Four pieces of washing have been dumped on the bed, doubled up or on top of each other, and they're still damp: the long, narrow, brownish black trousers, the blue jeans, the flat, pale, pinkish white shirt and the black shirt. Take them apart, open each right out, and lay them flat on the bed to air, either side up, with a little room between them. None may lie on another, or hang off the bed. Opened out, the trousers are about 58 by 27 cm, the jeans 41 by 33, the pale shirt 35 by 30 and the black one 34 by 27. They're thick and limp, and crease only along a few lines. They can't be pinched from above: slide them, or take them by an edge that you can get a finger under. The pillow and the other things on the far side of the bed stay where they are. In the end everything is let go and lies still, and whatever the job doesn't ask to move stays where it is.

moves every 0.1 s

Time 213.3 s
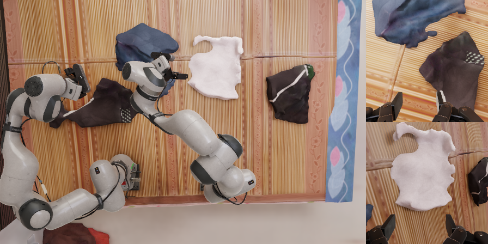C597 R512844268564576499575436482080e540749184 L394827258516599505533500406057e361754136

R500499487493501501500
R500501487493501501500
R500501487494501501500
R500501490495501501500
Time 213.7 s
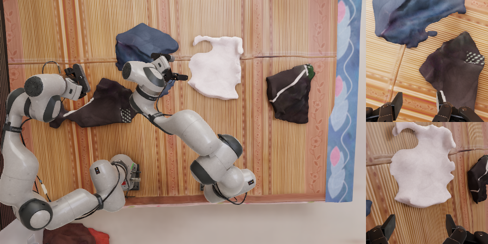C597 R512844265564577496575436484080e540749184 L394826258516599506533500406057e361754136

R500500494497500501500
R500499497
hold
hold
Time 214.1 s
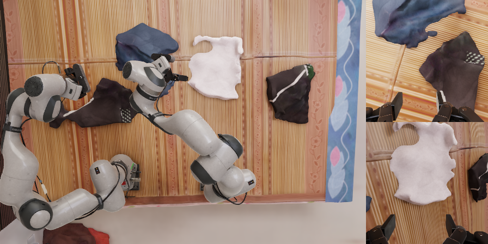C597 R512844264564577494576436486080e540749184 L394826258516599506533500406057e361754136

hold
hold
hold
hold
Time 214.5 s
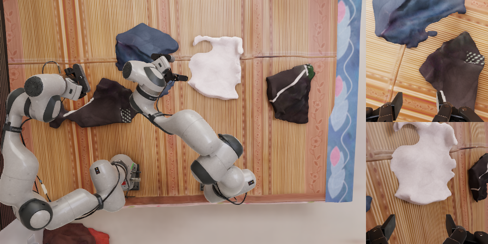C597 R512844264564577494576436486080e541749184 L394826258516599506533500406057e361754136

hold
hold
hold
hold
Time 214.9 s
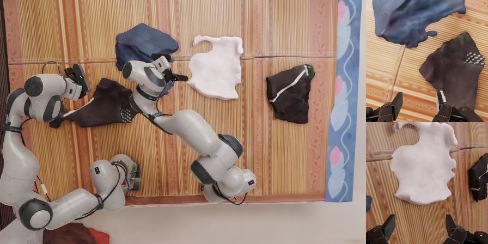C597 R512844264563577494576436486080e541749184 L394826258516599506533500406057e361754136

hold
hold
hold
hold
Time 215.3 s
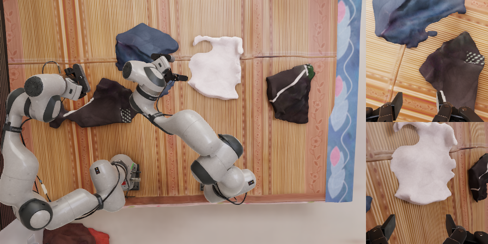C597 R512844264563577494576436486080e541749184 L394826258516599506533500406057e361754136

done
